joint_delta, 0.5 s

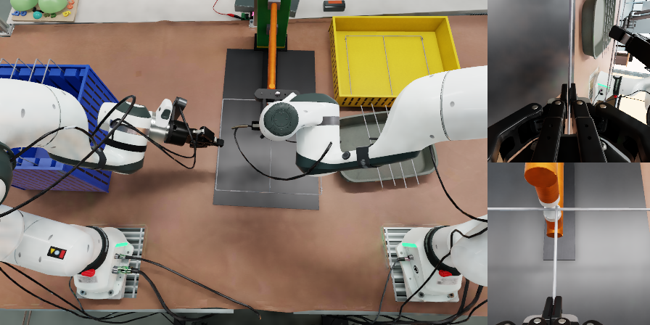R joints 28 16 32 -121 -46 138 95, 372 -31 185, 41 -1 -91, -6 -100 -1, 4. L joints -14 3 -17 -151 -102 129 60, 325 139 171, -4 -87 -49, -3 -48 87, 6. Camera -48 32 1041, 33 3 -94, 0 -100 -3

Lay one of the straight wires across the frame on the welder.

R493514506512500500491496 L500500500500500500500494
